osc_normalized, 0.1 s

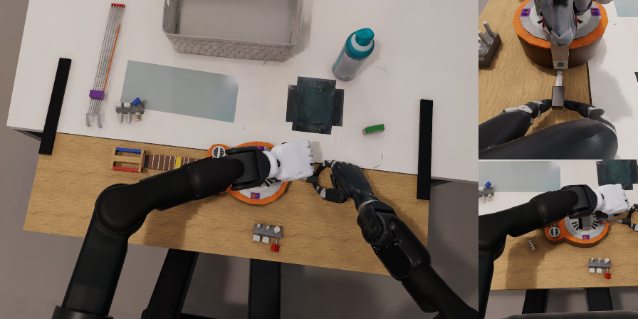R 481 -196 25, -7 71 -70, 100 7 -3, 14, tips -16 97 166, -15 138 176, -33 104 137, -39 104 115, -53 104 115. L 476 -131 81, -23 2 -97, 21 -98 -7, 16, tips 41 111 146, 41 157 144, 50 116 106, 63 116 91, 86 113 82. Camera 297 -33 1038, 20 3 -98, 14 -99 0

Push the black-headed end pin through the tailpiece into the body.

[0.004, 0.010, 0.001, 0.008, -0.001, -0.009, 1.00, 0.000, 0.000, 0.000, 0.000, 0.000, 0.000, 0.000, 0.000, 0.000, 0.000, 0.000, 0.000, 0.000, 0.000, 0.000, 0.000, 0.000, 0.000, 0.000, 0.000, 0.000, 1.00, 0.000, 0.000, 0.000, 0.000, 0.000, 0.000, 0.000, 0.000, 0.000, 0.000, 0.000, 0.000, 0.000, 0.000, 0.000]
